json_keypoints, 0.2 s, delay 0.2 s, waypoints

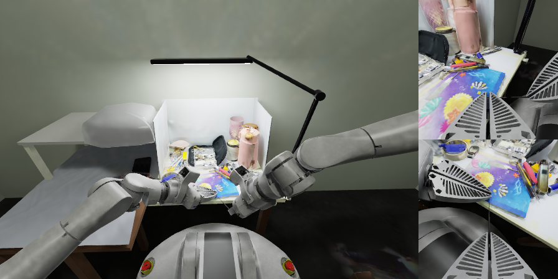R 279 -56 19, 37 27 -89, 58 -81 0, 2. L 357 11 25, 48 -67 -57, -82 -58 0, 3. Base. Camera -127 24 567, 86 1 -51, 0 -100 -1
{"right": {"points": [234.9, -87.9, 125.9, 273.1, -47.1, 19.1, 285.7, -64.9, 19.1]}, "left": {"points": [299.5, 90.8, 93.8, 347.5, 4.0, 25.2, 366.0, 17.1, 25.3]}, "base": [0.0, 0.0, 0.000]}

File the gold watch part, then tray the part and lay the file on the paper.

{"right": {"points": [244.0, -79.0, 125.8, 283.7, -39.8, 19.1, 295.1, -56.1, 19.2]}, "left": {"points": [298.5, 90.0, 93.8, 348.3, 4.5, 25.3, 364.5, 16.2, 25.4]}, "base": [0.0, 0.1, 0.000]}
